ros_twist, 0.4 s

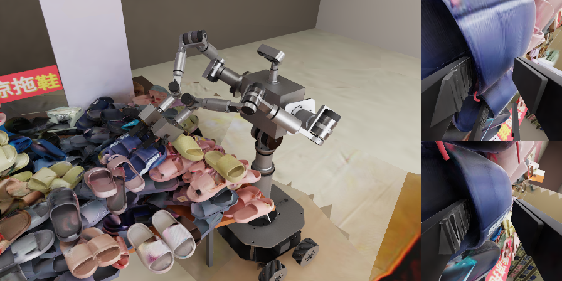R 636 -196 331, 86 5 -51, 47 34 81, 49. L 606 -97 311, 72 -24 -65, 69 20 69, 48. Camera 1066 1092 1197, -46 -68 -56, -83 56 0

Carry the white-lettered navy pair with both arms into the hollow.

right_twist: {linear: {x: 0.033, y: 0.001, z: 0.043}, angular: {x: 0.05, y: -0.24, z: 0.00}}
right_gripper: {position: 0.032}
left_twist: {linear: {x: 0.021, y: 0.011, z: 0.036}, angular: {x: 0.12, y: -0.43, z: 0.00}}
left_gripper: {position: 0.030}
